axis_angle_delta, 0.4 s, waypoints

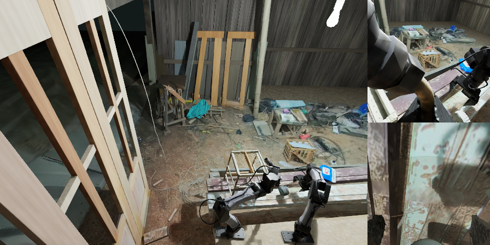R 350 -334 108, 17 16 -97, -93 -31 -22, 79. L 217 -33 417, 82 -55 -14, -54 -83 14, 10. Camera -672 513 1453, 80 6 -59, 7 -100 0

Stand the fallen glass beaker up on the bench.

right position: 1.7 2.1 4.8; rotation: -0.37 -0.74 0.56 27.8; gripper: 3.8
left gripper: 0.0
